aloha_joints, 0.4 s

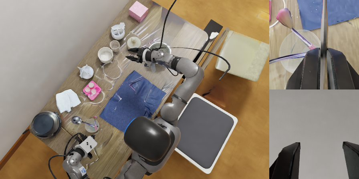R joints -103 -109 127 -6 -80 12 -18, 324 -291 229, 88 25 -41, -27 96 1, 32. L joints -27 80 -11 -14 -30 4 -71, 237 134 179, 7 -71 -70, -95 17 -27, 4. Camera 56 49 1202, 14 -20 -97, -82 -57 0
[-0.475, 1.395, -0.187, -0.252, -0.515, 0.071, -1.243, 0.05, -1.803, -1.897, 2.210, -0.109, -1.401, 0.211, -0.316, 0.39]

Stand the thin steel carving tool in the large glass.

[-0.533, 1.299, -0.164, -0.249, -0.682, 0.305, -1.069, 0.00, -1.803, -1.897, 2.210, -0.109, -1.401, 0.211, -0.316, 0.39]
